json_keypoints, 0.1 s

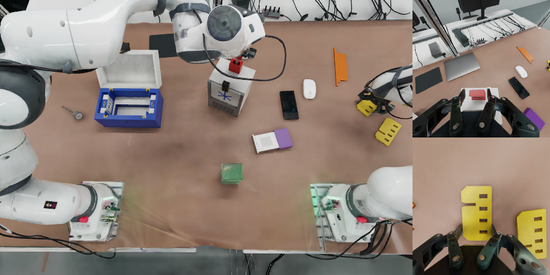R 436 -729 5, 0 -1 -100, -76 -65 1, 72. L 521 -72 312, 52 -21 -83, -41 -91 -3, 56. Camera -16 32 933, 31 2 -95, 0 -100 -2
{"right": {"points": [436.7, -728.3, 125.2, 471.3, -699.5, 4.8, 401.0, -758.8, 5.5]}, "left": {"points": [458.8, -47.0, 412.2, 505.5, -106.2, 311.4, 536.2, -37.1, 313.5]}}

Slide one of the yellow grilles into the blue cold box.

{"right": {"points": [435.4, -727.0, 141.9, 454.6, -711.3, 21.7, 415.4, -744.4, 22.1]}, "left": {"points": [448.6, -42.5, 427.5, 495.3, -101.7, 326.7, 526.2, -32.1, 328.9]}}
